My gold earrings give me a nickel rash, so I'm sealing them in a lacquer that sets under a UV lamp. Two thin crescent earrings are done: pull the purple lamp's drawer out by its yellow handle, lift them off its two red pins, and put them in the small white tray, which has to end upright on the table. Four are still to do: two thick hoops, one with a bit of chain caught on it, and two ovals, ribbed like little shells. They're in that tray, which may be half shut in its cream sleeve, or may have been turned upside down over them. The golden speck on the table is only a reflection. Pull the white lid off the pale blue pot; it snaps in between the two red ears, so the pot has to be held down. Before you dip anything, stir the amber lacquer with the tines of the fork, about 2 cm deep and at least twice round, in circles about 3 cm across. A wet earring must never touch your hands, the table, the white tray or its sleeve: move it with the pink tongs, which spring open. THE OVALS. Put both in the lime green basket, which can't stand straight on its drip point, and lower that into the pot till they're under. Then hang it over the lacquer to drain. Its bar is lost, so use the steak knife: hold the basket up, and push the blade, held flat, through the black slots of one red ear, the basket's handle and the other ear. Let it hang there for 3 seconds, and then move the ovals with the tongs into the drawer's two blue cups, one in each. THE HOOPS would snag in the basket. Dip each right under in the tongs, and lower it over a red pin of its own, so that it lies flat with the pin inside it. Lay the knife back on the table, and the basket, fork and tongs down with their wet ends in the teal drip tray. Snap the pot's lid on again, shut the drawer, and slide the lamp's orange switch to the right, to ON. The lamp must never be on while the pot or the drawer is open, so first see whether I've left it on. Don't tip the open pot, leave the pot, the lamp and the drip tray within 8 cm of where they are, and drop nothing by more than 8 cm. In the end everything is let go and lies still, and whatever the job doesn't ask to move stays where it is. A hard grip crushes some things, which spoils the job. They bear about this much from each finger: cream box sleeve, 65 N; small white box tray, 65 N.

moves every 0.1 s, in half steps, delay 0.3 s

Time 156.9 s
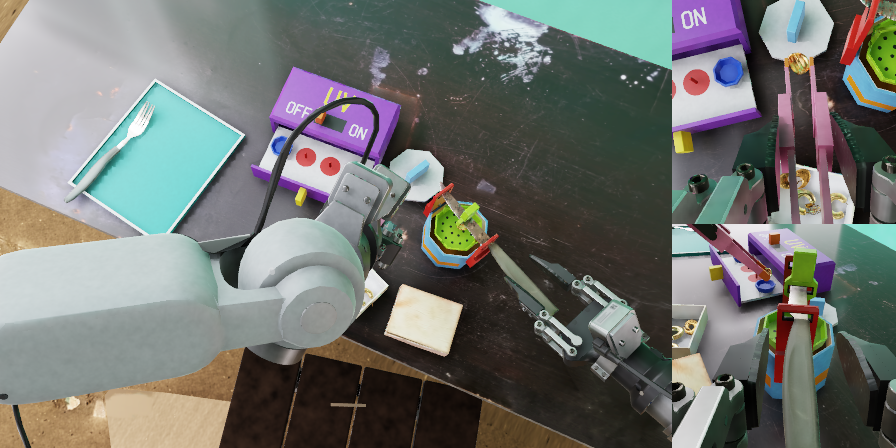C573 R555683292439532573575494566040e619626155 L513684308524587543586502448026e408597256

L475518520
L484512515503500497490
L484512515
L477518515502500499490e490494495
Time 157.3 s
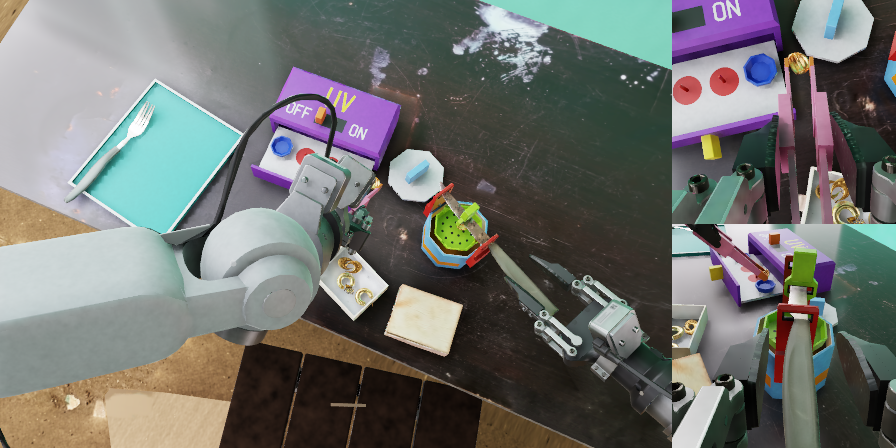C573 R555683292439532573575494566040e619626155 L506689314525585545586502449026e403598254

L485512513e497490497
L486508515502498499490
L490506514
L489508512502500499490
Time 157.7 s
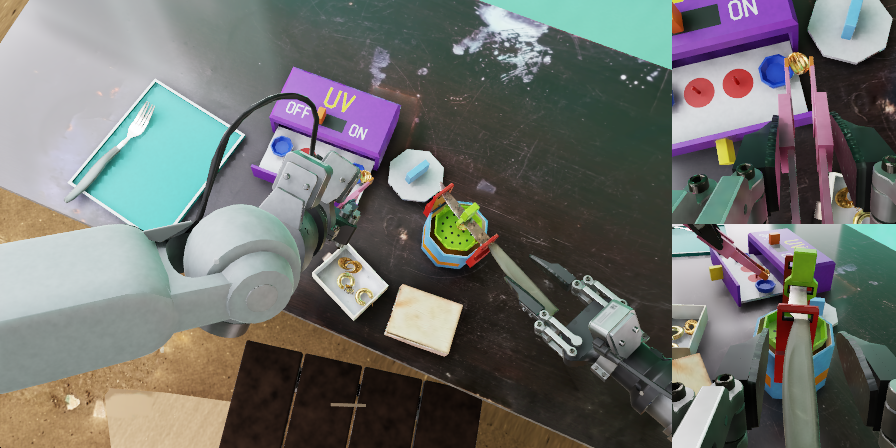C573 R555683292439532573575494566040e619626155 L503692317527584547585501448026e400599253

L490508509
L488508510501500498490
L494504506
L494504502e502490499
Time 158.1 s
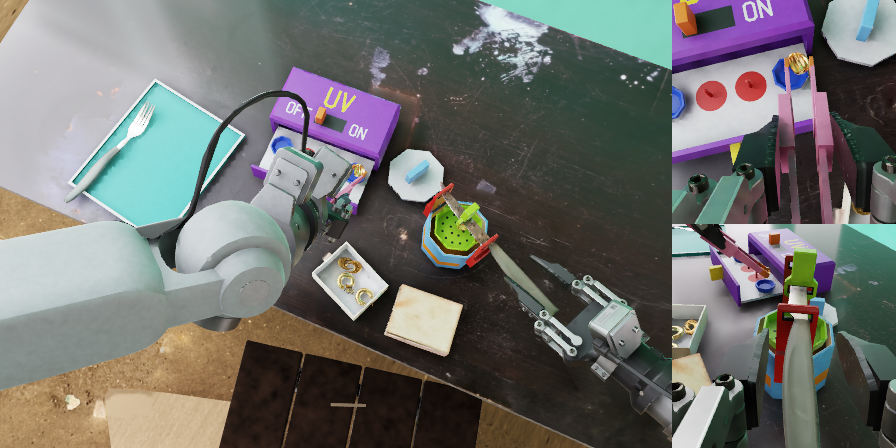C573 R555683292439532573575494566040e619626155 L501693319527583548585502448026e399598253

Le507488502
hold
L506500498
L506500498
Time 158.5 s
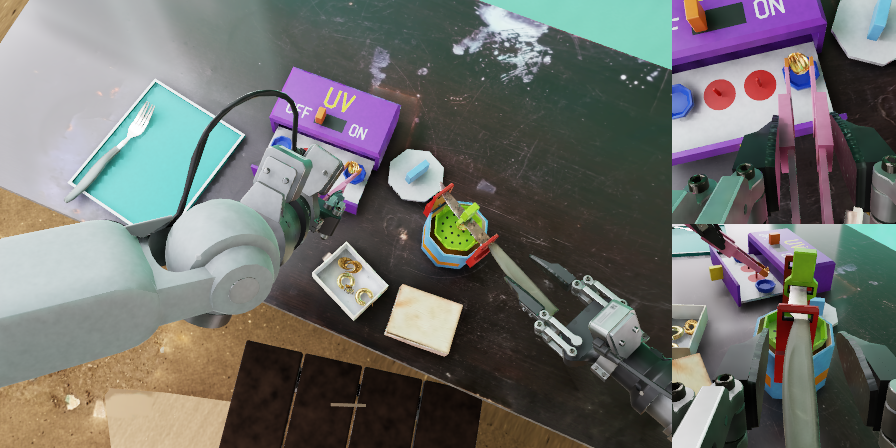C573 R555683292439532573575494566040e619626155 L499694320528583549586501448026e398598252

L504500499
hold
hold
hold
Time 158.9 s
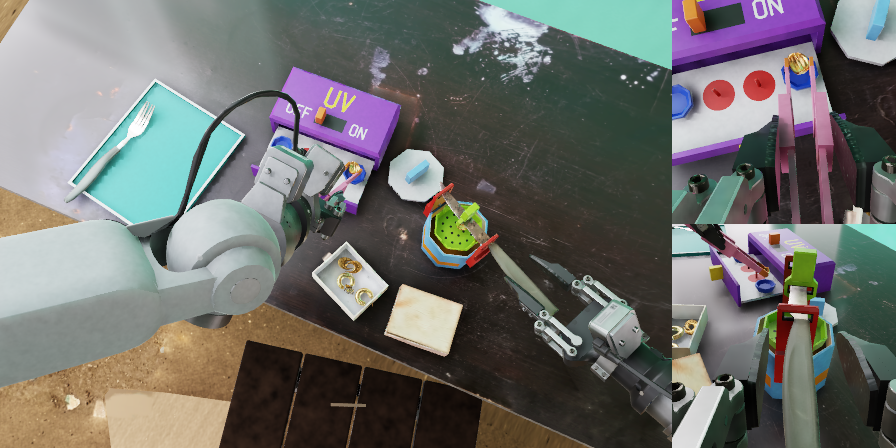C573 R555683292439532573575494566040e619626155 L500694320528583548585501448026e399598253

hold
L500506500
L500512500
L499518498
L499518498
L500516500
L500508500501498502514
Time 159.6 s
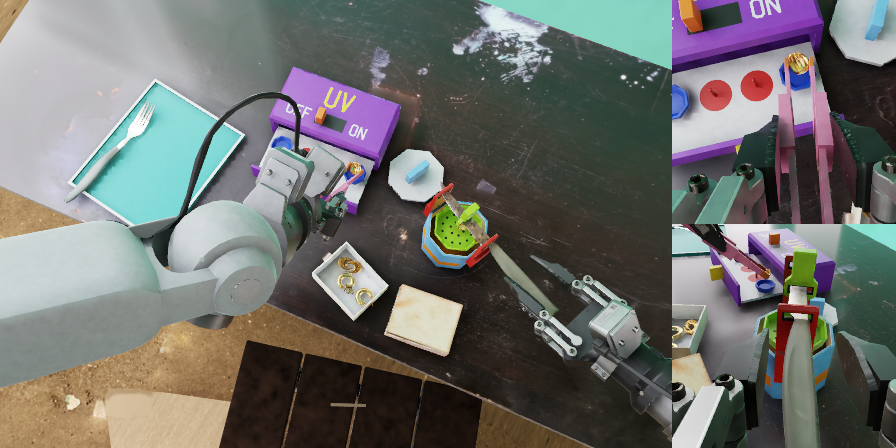C573 R555683292439532573575494566040e619626155 L500695320528583548586501448026e399598253

L498504501501498502505
hold
hold
hold
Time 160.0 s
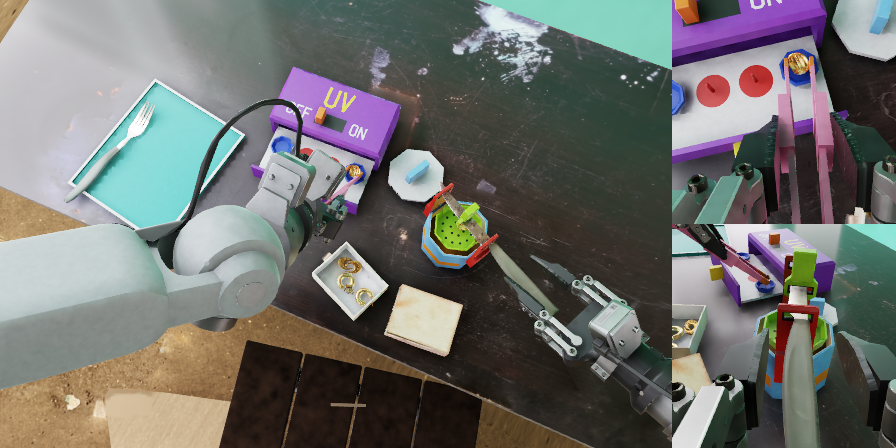C573 R555683292439532573575494566040e619626155 L500697320528583549586502449029e400599253

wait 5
L497478497
L496458493
L505440488499504498500
L512436484499508498500
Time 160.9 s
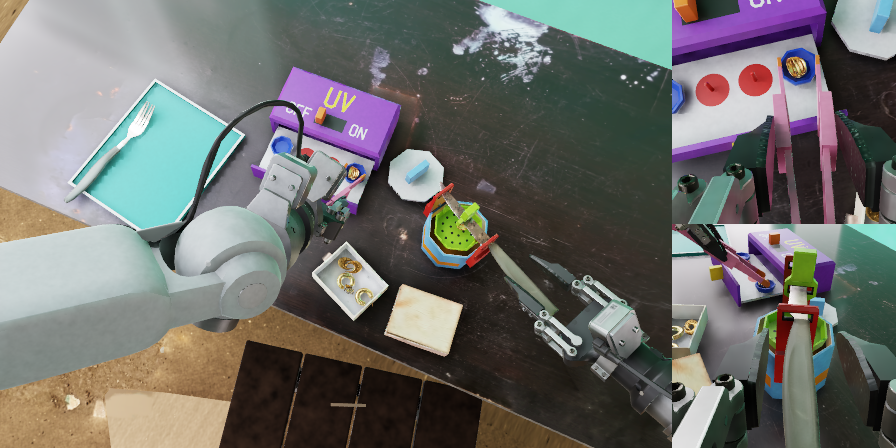C573 R555683292439532573575494566040e619626155 L500697320527583549586502449032e400598253

L531450470500520500500
L546464459500530500500
L551474453498534501500
L551472453498534501500
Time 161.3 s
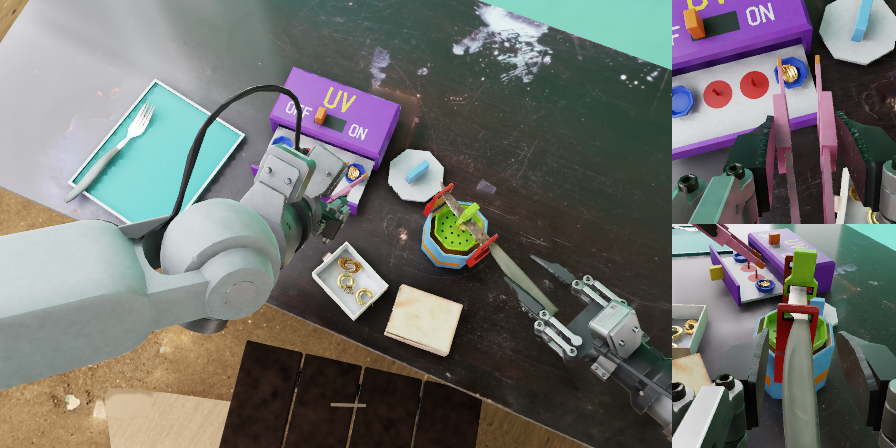C573 R555683292439532573575494566040e619626155 L501687317529583547583502445032e398594252

L532480474500520500500e518458499
L528484477500518500500e523452499
L525486473499520504500
L528486475499520504500
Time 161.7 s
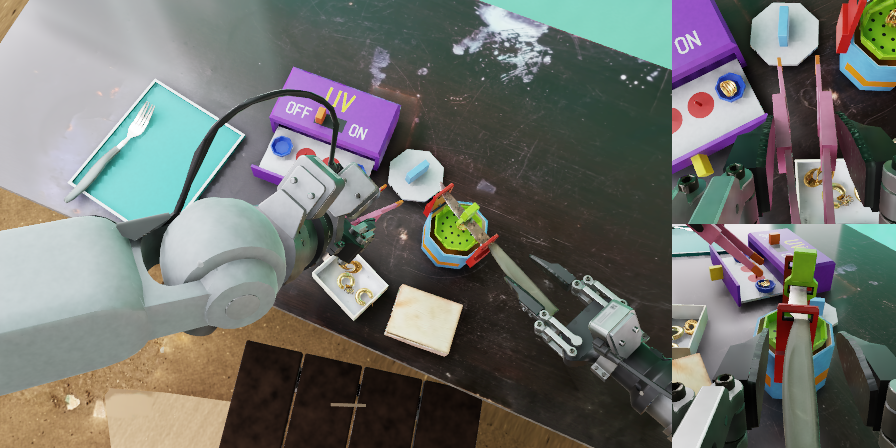C573 R555683292439532573575494566040e619626155 L510682308538584538570501428032e398591251

L517490488500512500500
L514490490500508500500e521458494
L515490487500510500500e527448492
L512490490501510502500
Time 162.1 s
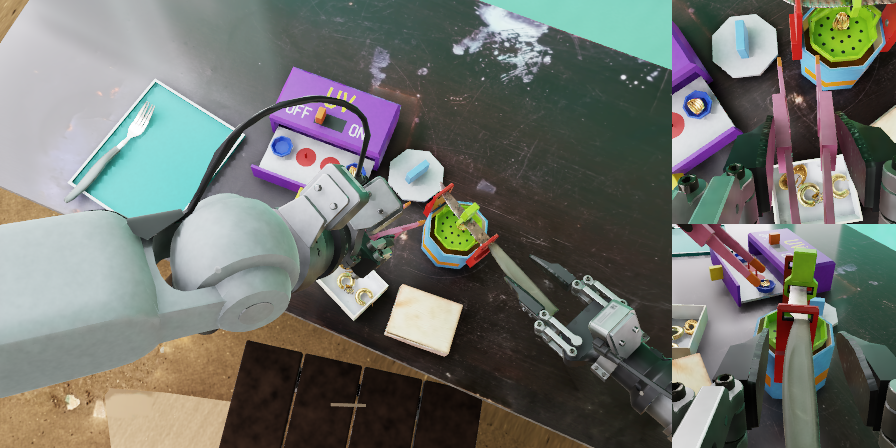C573 R555683292439532573575494566040e619626155 L515680303542585533560502420032e402584251

L506494494501508502500
L508494493501508502500e521466494
L512494490500508500500e527458492
L508492493501506502500
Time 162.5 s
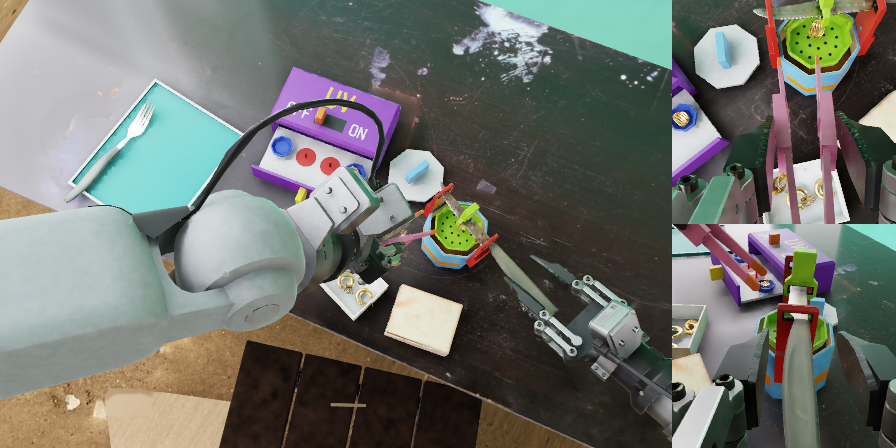C573 R555683292439532573575494566040e619626155 L518678300544585529554501416032e406577250

L505496494501506502500
L505496496
Le511484497
Le511484497
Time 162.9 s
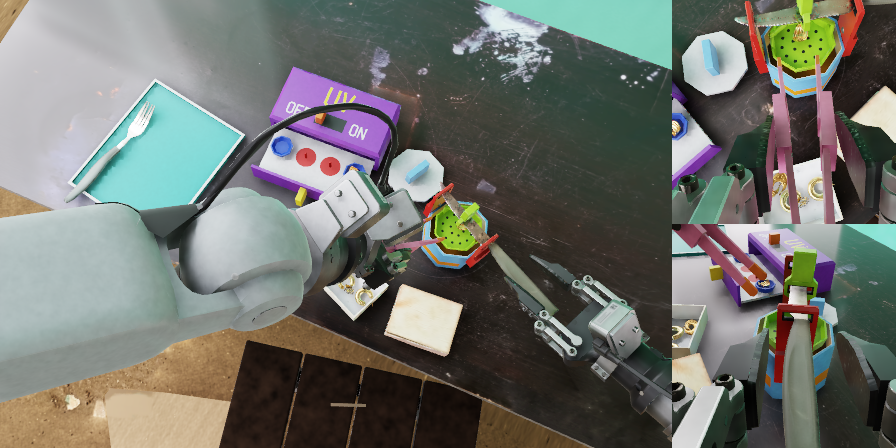C573 R555683292439532573575494566040e619626155 L520677298545585527550501413032e409572249

hold
hold
hold
hold
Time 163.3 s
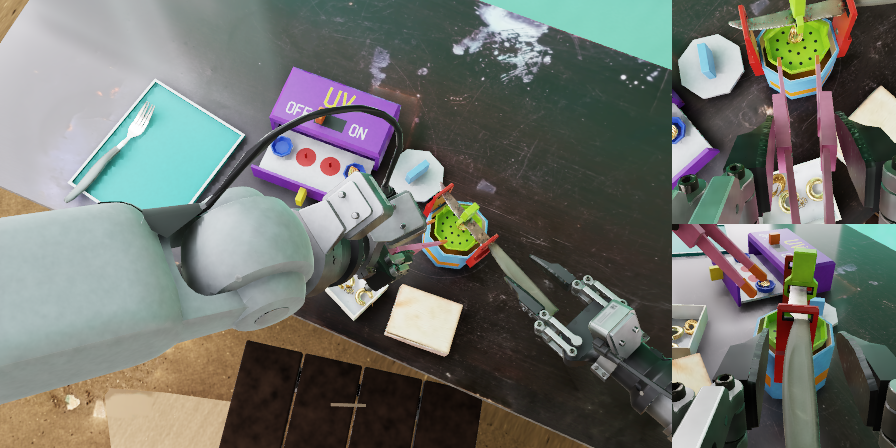C573 R555683292439532573575494566040e619626155 L521677298545585527549502413032e411571249

L515514508
L529528514
L534538515498500501500
L532534517e557504514
L521520513e543490504
L512518513
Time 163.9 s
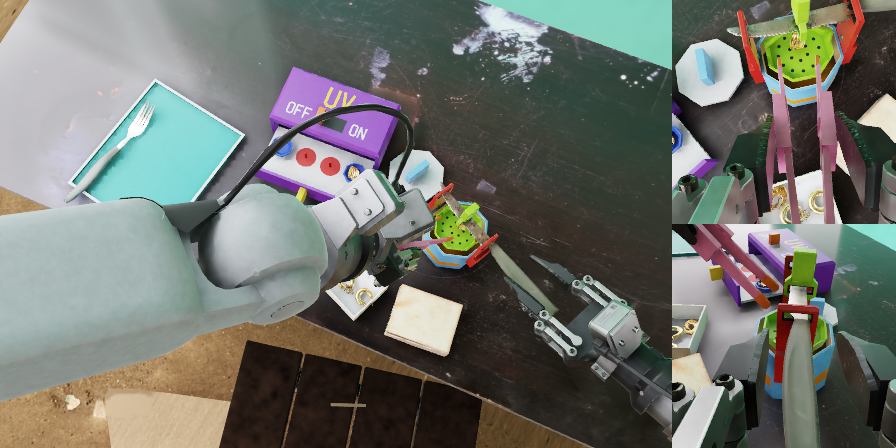C573 R555683292439532573575494566040e619626155 L524680300545585527549502413032e415572250

L515518514
L512514507
L509514503
L512512507e528496502
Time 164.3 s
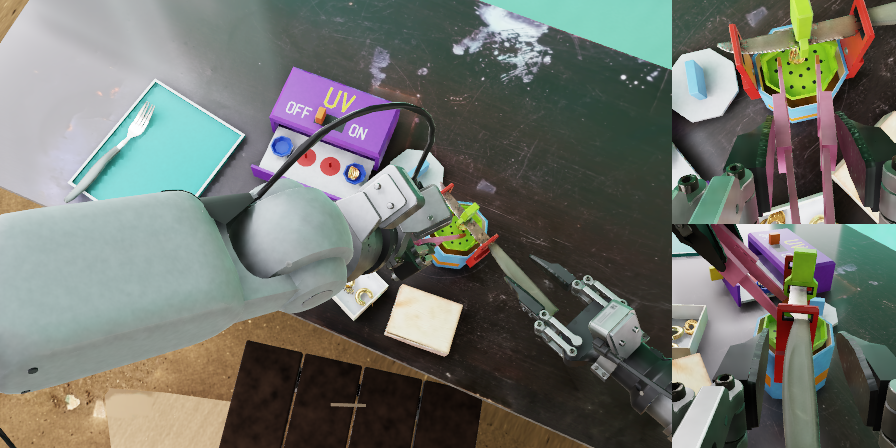C573 R555683292439532573575494566040e619626155 L529685303545585526549501413032e422572252

L511512503e527492500
L501504504499502502468
L497500505498500501468
L497498505500500500476
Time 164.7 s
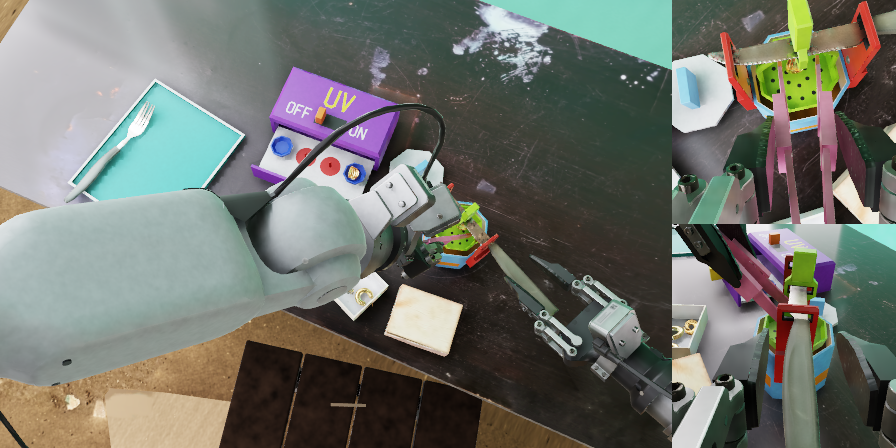C573 R555683292439532573575494566040e619626155 L531687303545585526549501413032e426573253

L498502501502500499476
L498502501502500499476
L495494497
L493486498
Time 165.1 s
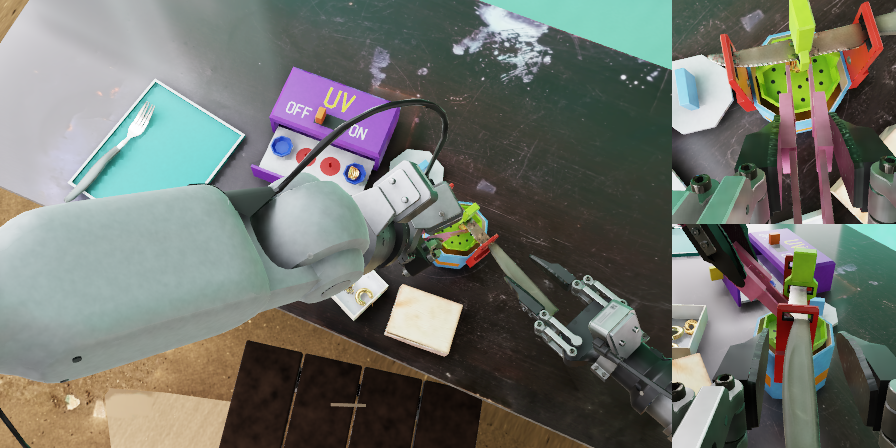C573 R555683292439532573575494566040e619626155 L531687304545586525548500413024e427572253

L490488495
L489494493
L489498493
L493498496
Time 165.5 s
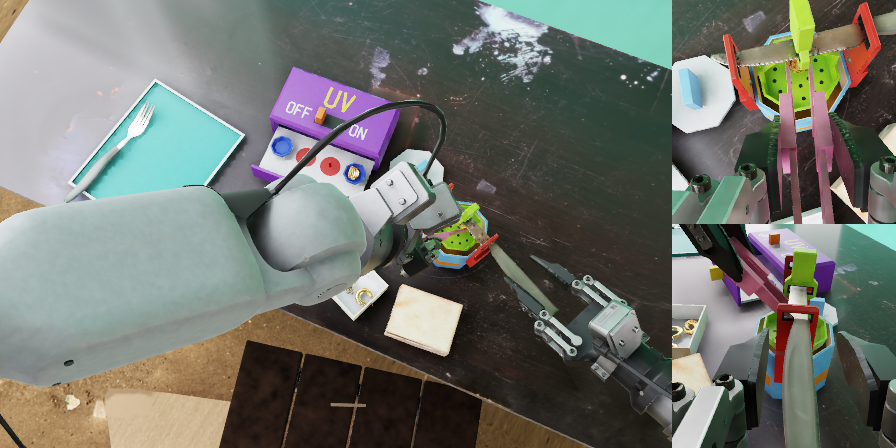C573 R555683292439532573575494566040e619626155 L531686303545586526548501412024e426572253

Le505492496
Le508492498
hold
hold
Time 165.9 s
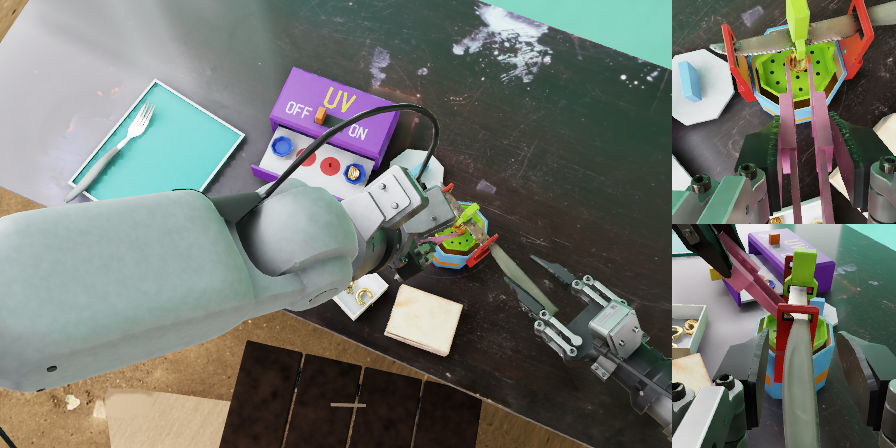C573 R555683292439532573575494566040e619626155 L529686302545586525548501413024e425571252

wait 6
L483482493
L466464483
L452452481
L450454480
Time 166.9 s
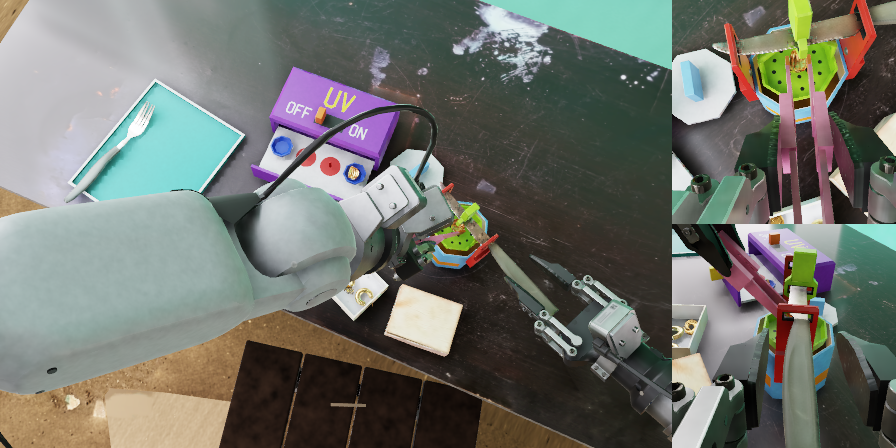C573 R555683292439532573575494566040e619626155 L529685302545586526548501412024e424569251

L445478504
L439498527e464494486
L445510533e481496491
L449510539
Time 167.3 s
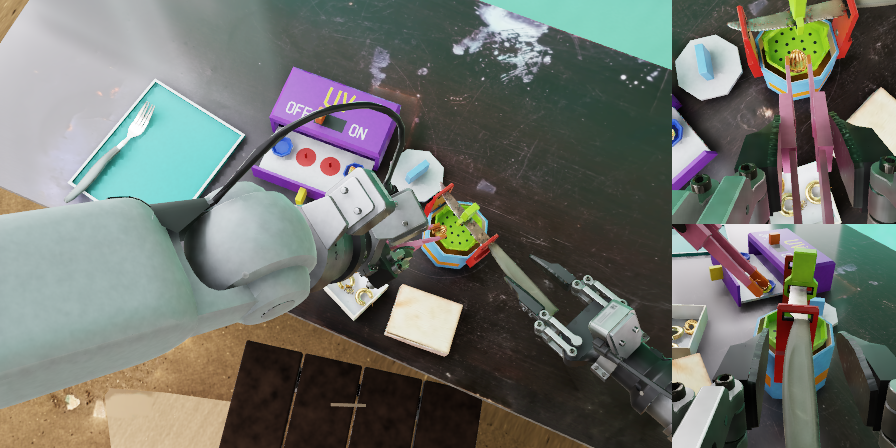C573 R555683292439532573575494566040e619626155 L520677299545585525548501412024e416564247

L446514544
L447516545
L446520544
L445520546
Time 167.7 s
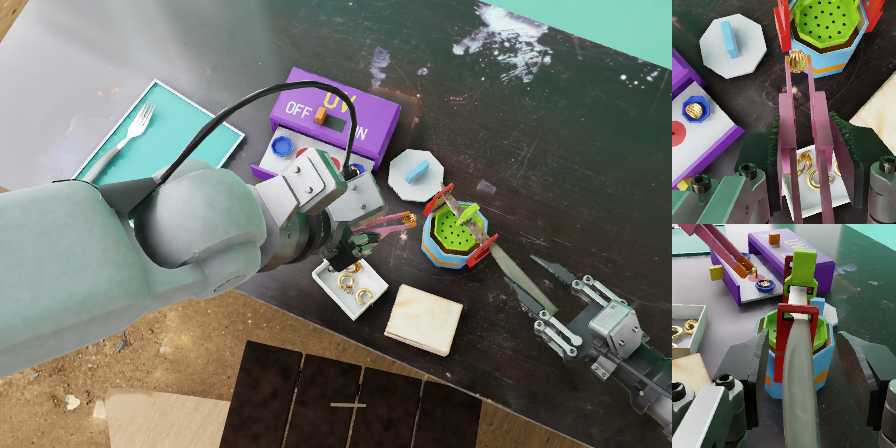C573 R555683292439532573575494566040e619626155 L510679304545586525547501412024e411563245

L446518544
L446518544
L444518544
L446518544
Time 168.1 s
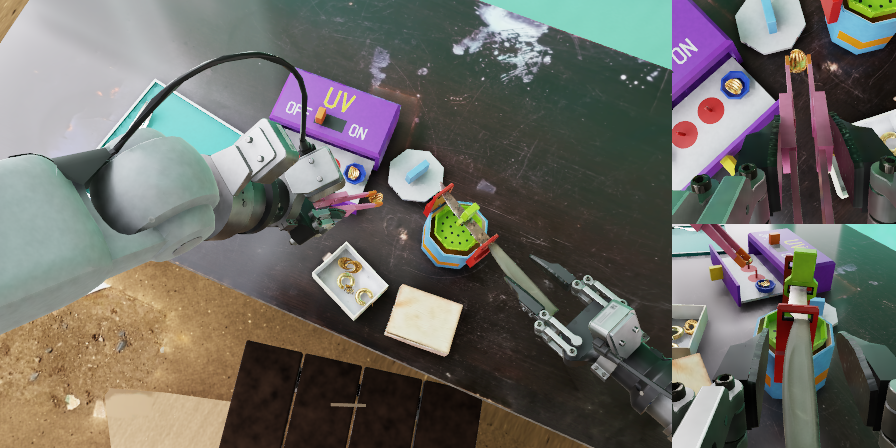C573 R555683292439532573575494566040e619626155 L500682312545586525548501412024e407566245

L446518544
L443520545
L444518542
L444518544
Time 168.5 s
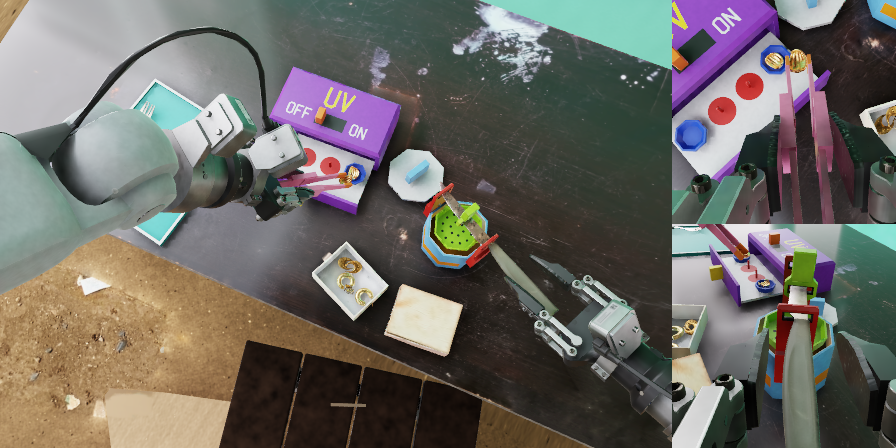C573 R555683292439532573575494566040e619626155 L491685319545586525548501412024e404569246

L448518543
L446518542e478532504
L466512525e482524501
L477508522
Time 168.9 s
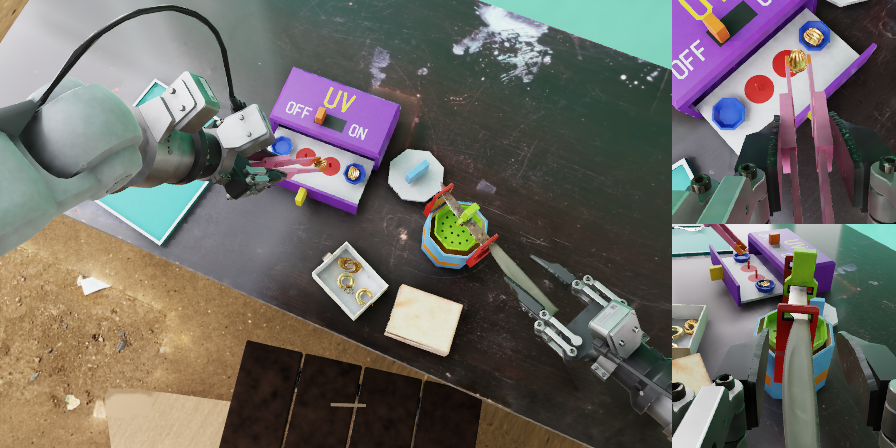C573 R555683292439532573575494566040e619626155 L482689326546585525547500412024e402572247

L479506521
L473508523
L476508518
L477508515
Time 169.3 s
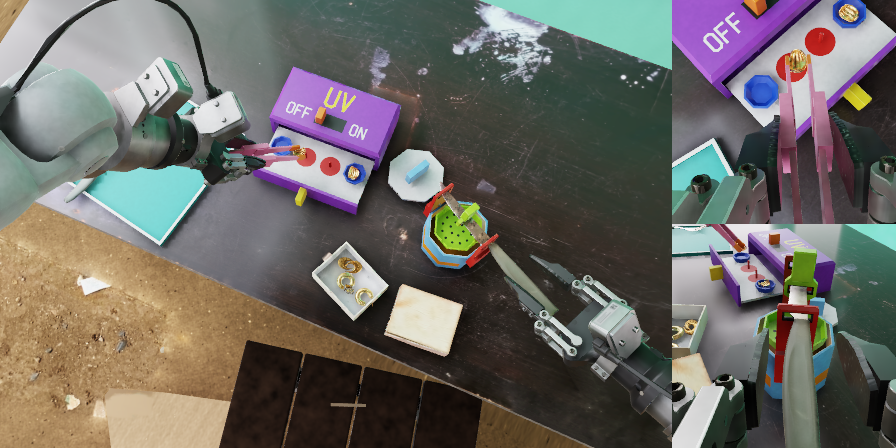C573 R555683292439532573575494566040e619626155 L475691331545586525548500412024e400576247

L479506515
L481506512
L483506512
L483506512
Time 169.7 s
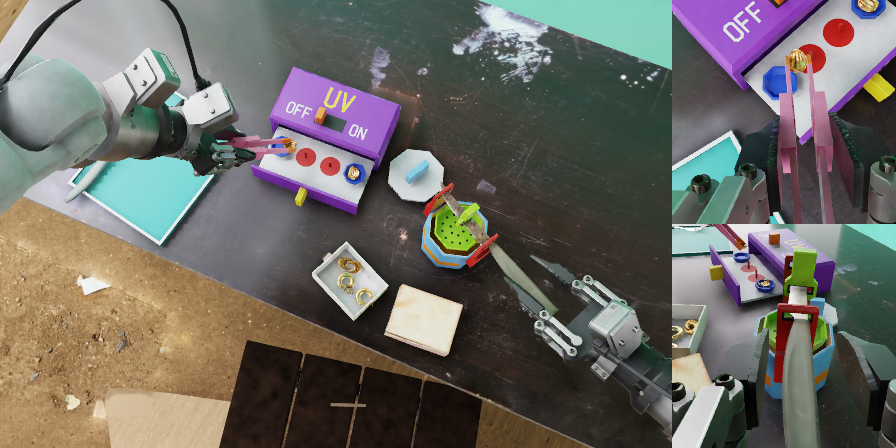C573 R555683292439532573575494566040e619626155 L472692334545585525548501412024e400578248

L484504509
L489502505
L492502502
L494502502
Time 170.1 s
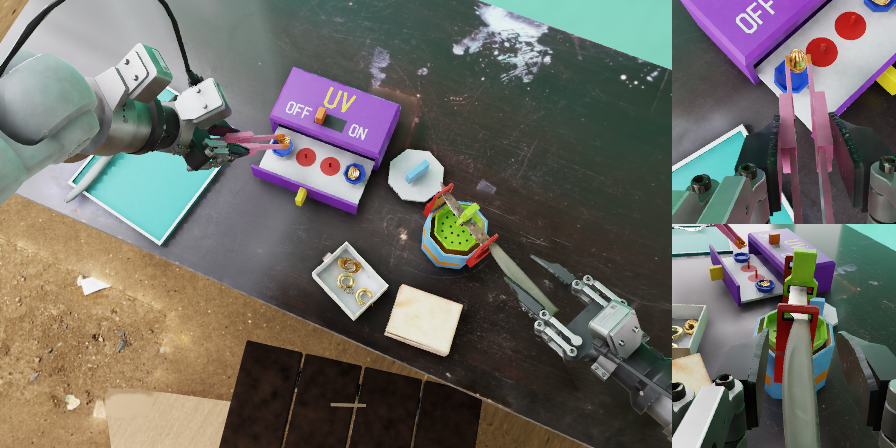C573 R555683292439532573575494566040e619626155 L470693336545585525548501412024e400579248

L495502504
L497502503
hold
hold
hold
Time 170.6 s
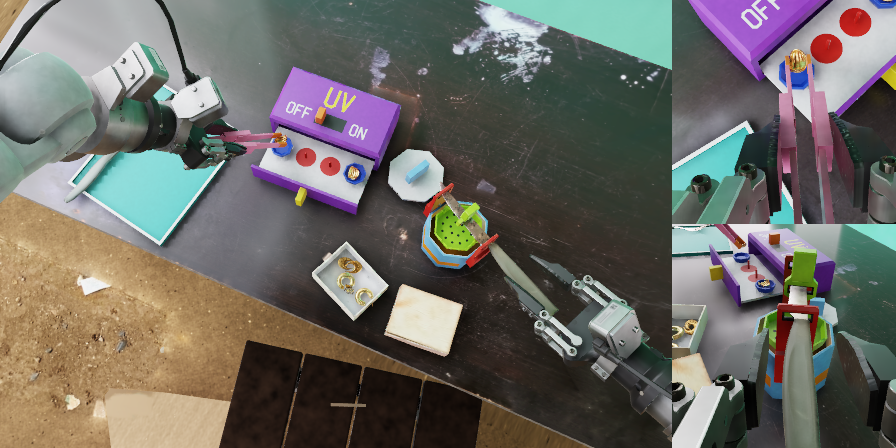C573 R555683292439532573575494566040e619626155 L469693336545586526548501412024e400579248

L500506500
L500512500
L498516499
L500516500
L500512500
L501506502500498500514
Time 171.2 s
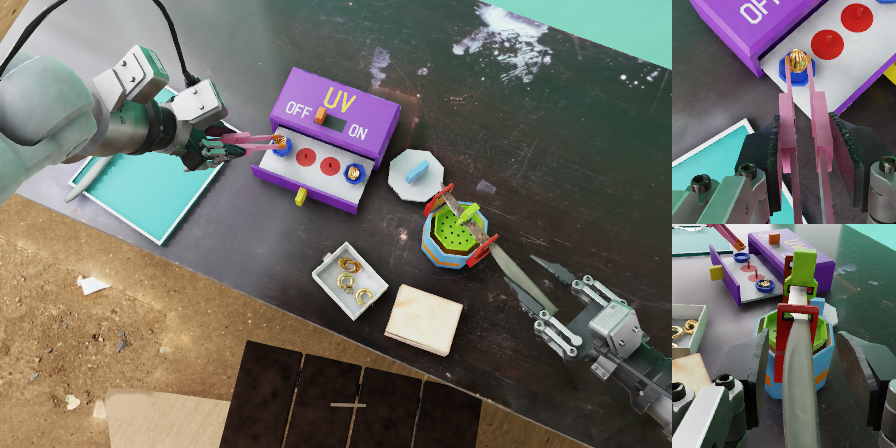C573 R555683292439532573575494566040e619626155 L469695336545586525548501412024e400580249

L501500502500498500505
hold
hold
hold
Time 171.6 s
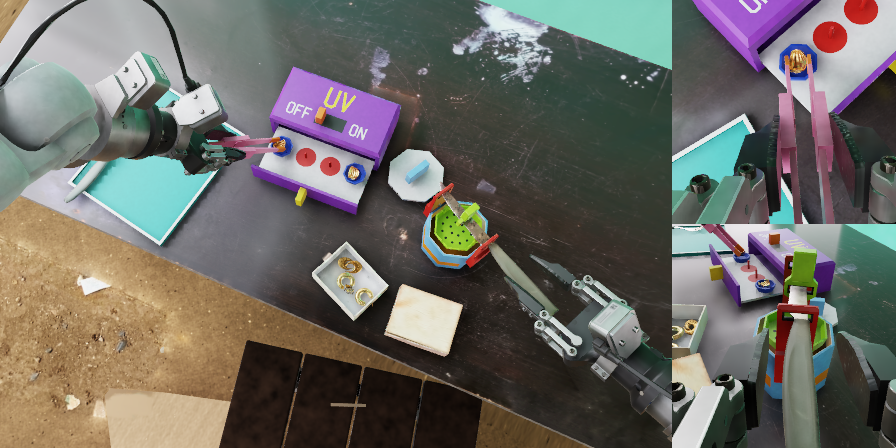C573 R555683292439532573575494566040e619626155 L468697336545586526549501413028e400581249

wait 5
L501476496
L500452492
L510438484
L522442475501498498500
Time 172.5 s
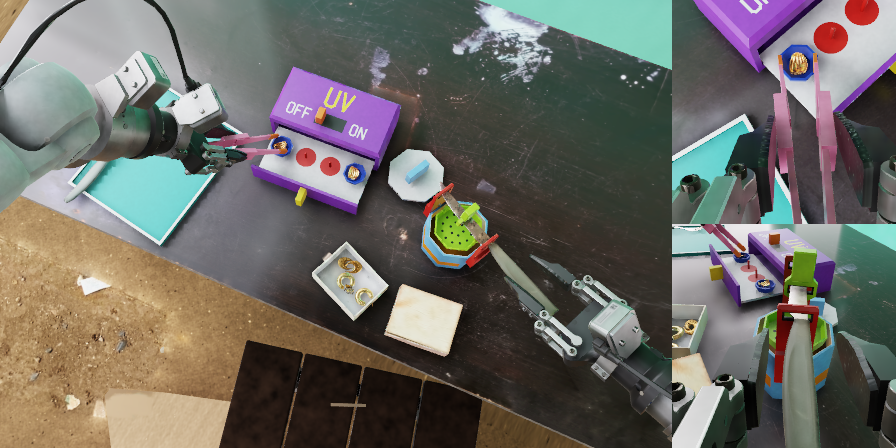C573 R555683292439532573575494566040e619626155 L468696336545586526549500413030e400580249

L543460462503498497500e472482477
L555474454505496496500e474492483
L563480447503498495500
L563480447500498494500
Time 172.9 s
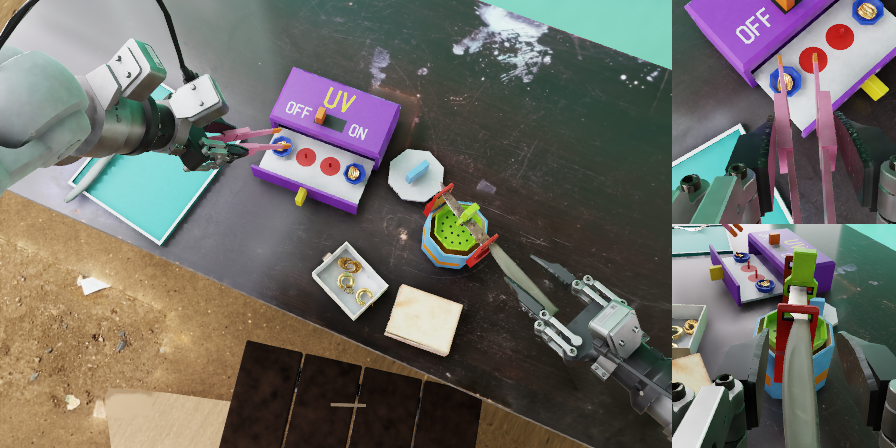C573 R555683292439532573575494566040e619626155 L471686333545585527551501414030e397575245

L561480452503496495500
L559482453503496495500
L562482450503498495500
L561480452503498495500
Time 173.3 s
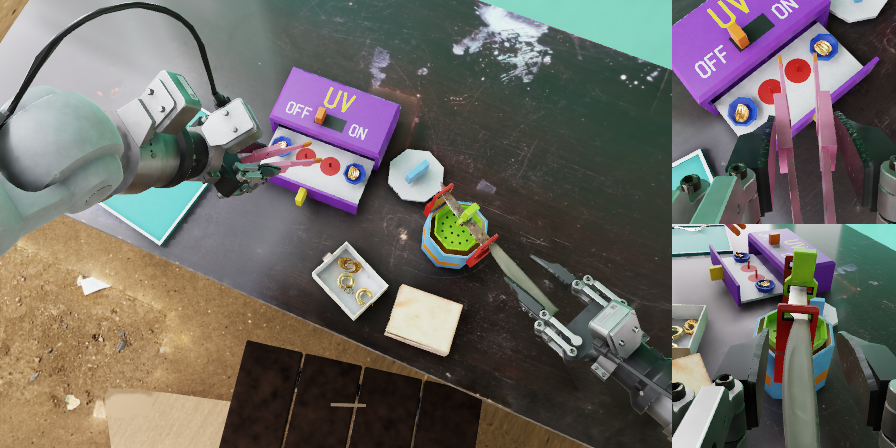C573 R555683292439532573575494566040e619626155 L482681324546583531554502416030e394573242

L562480450503498495500
L563480452503498495500
L564482449503498497500
L563482452503496497500
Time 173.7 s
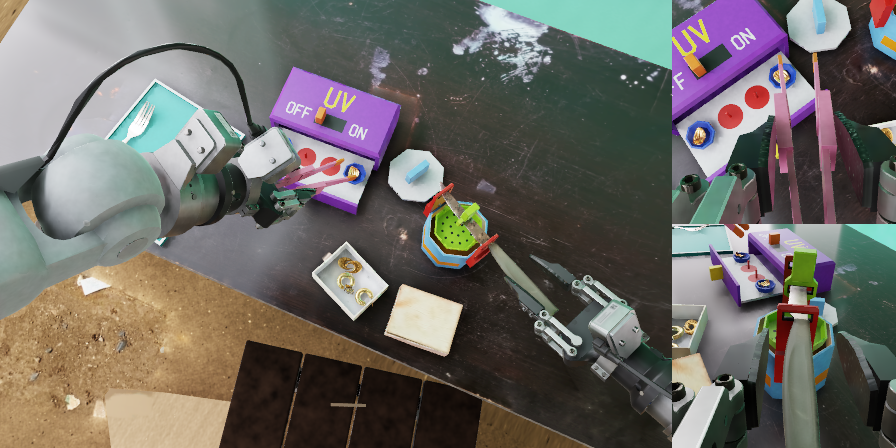C573 R555683292439532573575494566040e619626155 L494678316547581535557502418030e394571242

L564480449503498495500e513504509
L561480452505498494500e512508511
L557484453503498495500
L540492465
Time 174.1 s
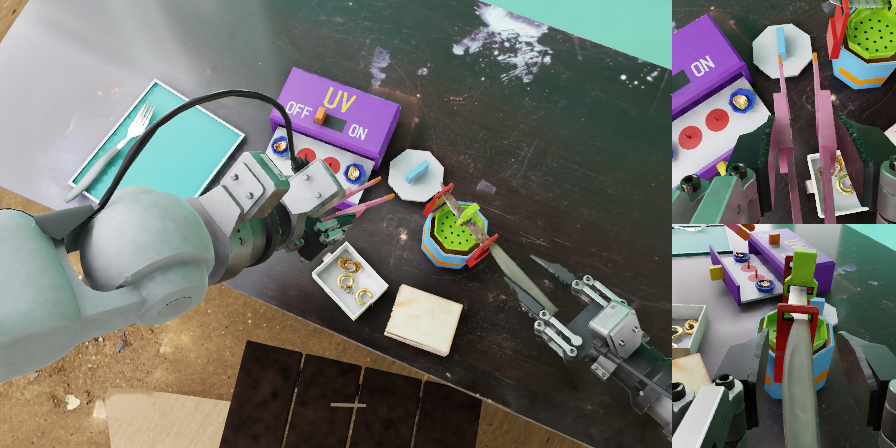C573 R555683292439532573575494566040e619626155 L505674307548579539560502420030e397569243

L532492474501500498500
L530492481
L530494476501498498500
L526494482e509508510
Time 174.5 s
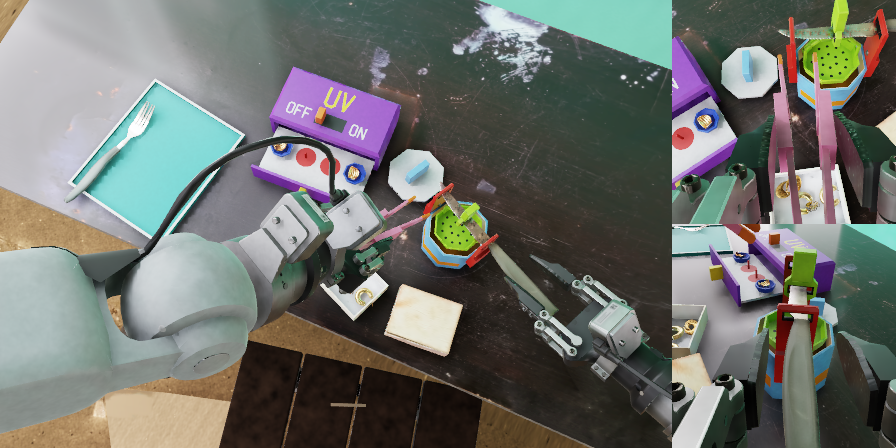C573 R555683292439532573575494566040e619626155 L514671300549577541562502422030e400569244

L519498482e507510508
L516498485
L514498490
L514496490502500499500
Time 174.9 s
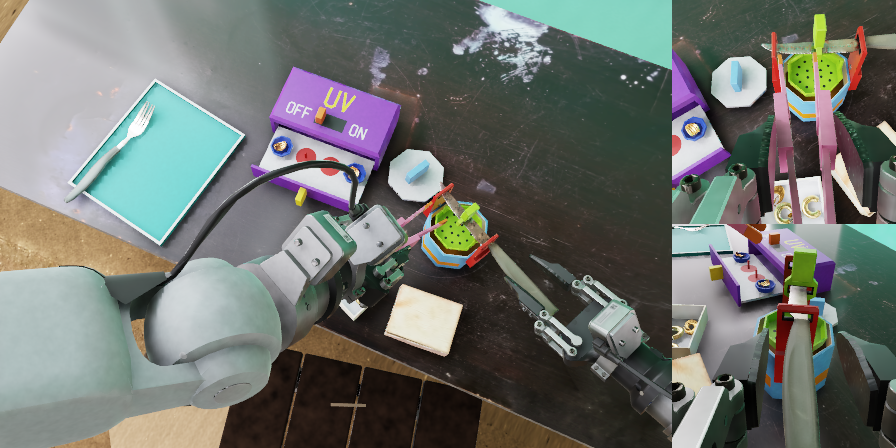C573 R555683292439532573575494566040e619626155 L519669297550576543564502423030e403569245

L515496489
L515498487499500498500
L508498493
hold
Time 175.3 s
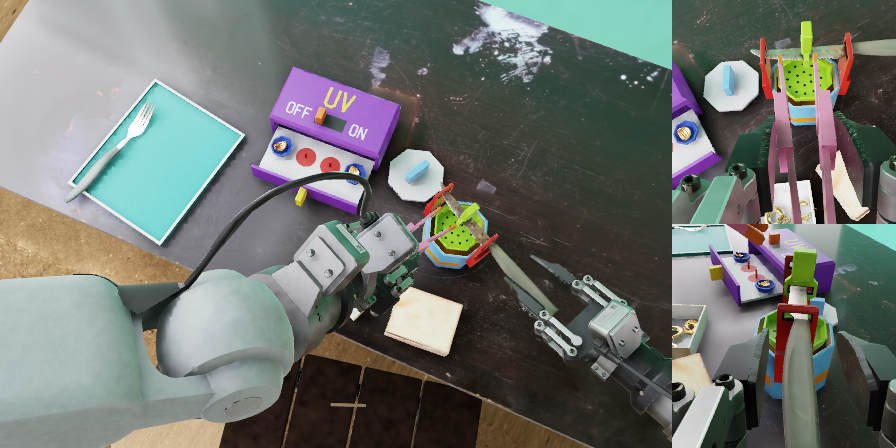C573 R555683292439532573575494566040e619626155 L521668295550575543564502423030e404570246

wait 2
R500508500 L511510509
R500512500 L520516517499500502500
R500514500 L520516517
R499516498502500499500 L517510516
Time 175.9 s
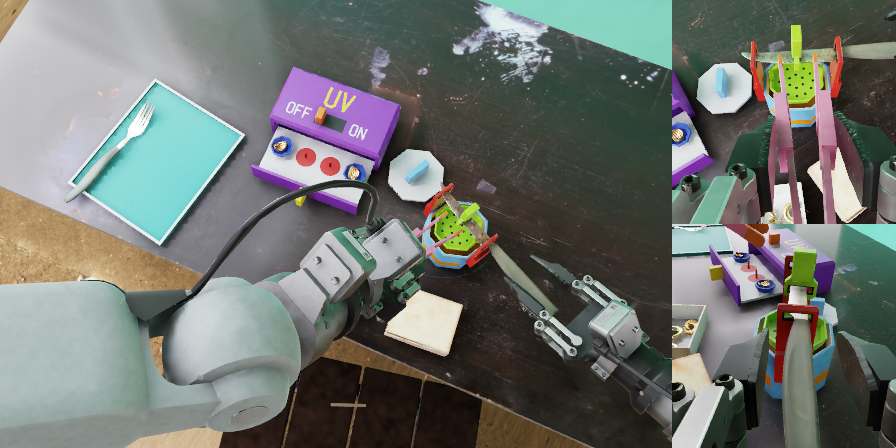C573 R555683292439532573575494566040e619626155 L523668294550575543564501423030e405570246

R499516498 L514510512
R499518498 L514508510
R498512501 L509504508
R498512501 L509504508
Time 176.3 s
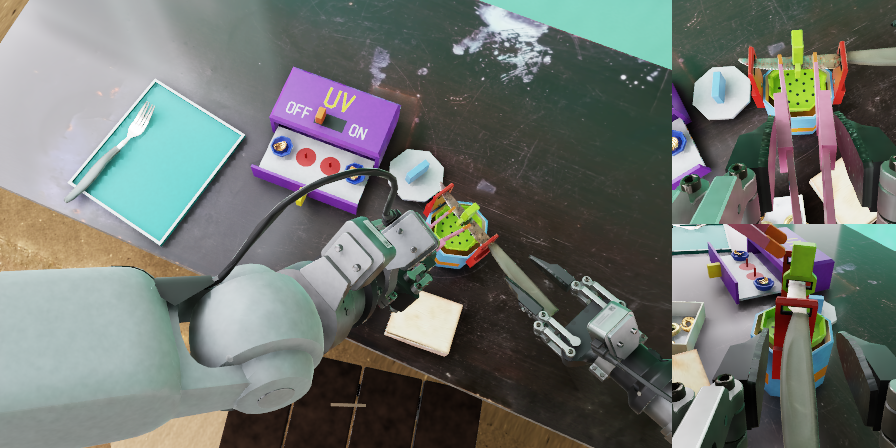C573 R556685292439532573575493565040e619627155 L526671297549576543564502423030e409571249

R498514501 L511506509
R500514500 L513508509
R500512500 L511506507
R500508500500500500461 L506502505500500500469
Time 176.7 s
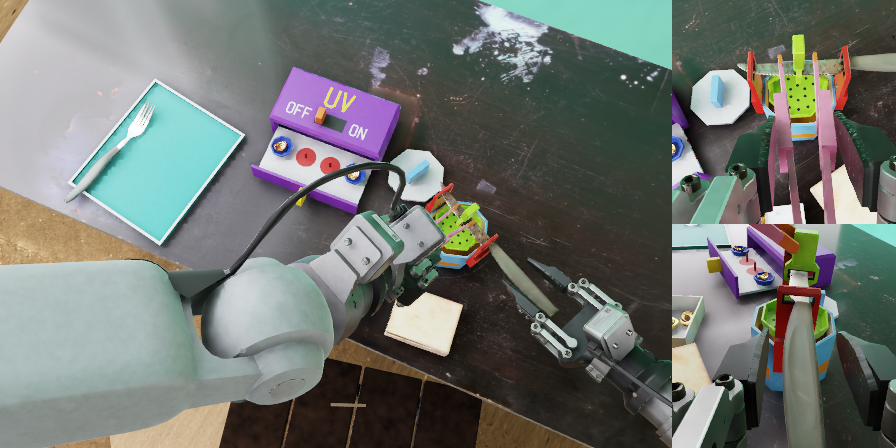C573 R555687292440532573575493565040e619628156 L528672298549576543564502423030e411572250

R498506499500500500461 L503500503500502500469
R498504499500500500471 L502500501500502500478
R498504501500500500484 L501500502500500500478
R500504500500500500484 L499500502500500500478
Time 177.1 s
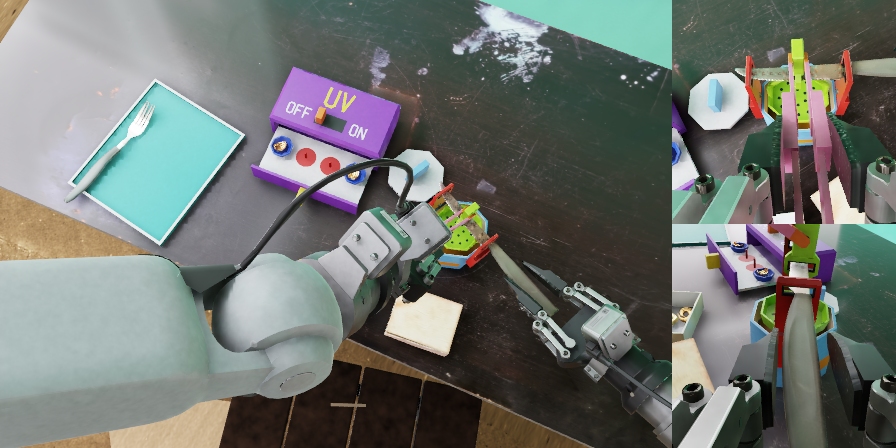C573 R556688292440531573575493565024e619628156 L529674299549576542564502423022e413572250

R499504498500500500484
R498502499
R498502501
hold
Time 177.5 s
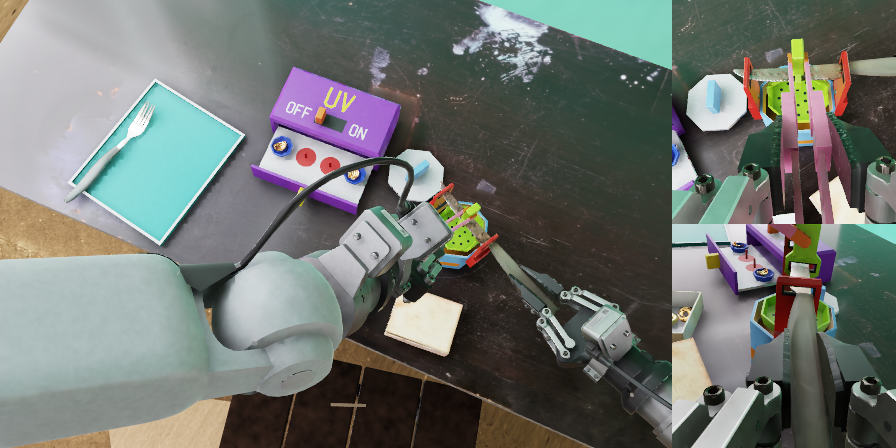C573 R556688292440531573575493565018e619628156 L530673299550576542563501423022e413572250

hold
R499500498 L498500499502500499490
R501498498499500496490 L496500499501500498490
R501496498 L493502498501498496490
R503496497498500494490 L493502498
R516496478 L494504495
R530496462
